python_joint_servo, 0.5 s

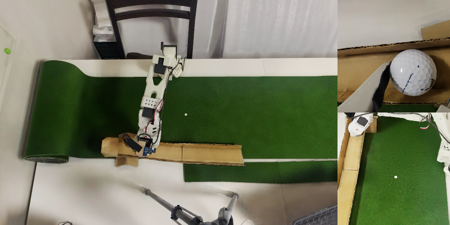R joints 11 29 -22 53 -86, 313 -65 59, 50 -7 -86, -15 -99 0, 58. Camera 457 19 834, -33 -2 -94, -3 100 -1
arm.servo_j([0.197, 0.515, -0.381, 0.933, -1.493])
arm.gripper.move(0.058)

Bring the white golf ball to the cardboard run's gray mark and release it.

arm.servo_j([0.195, 0.214, -0.448, 1.274, -1.495])
arm.gripper.move(0.062)
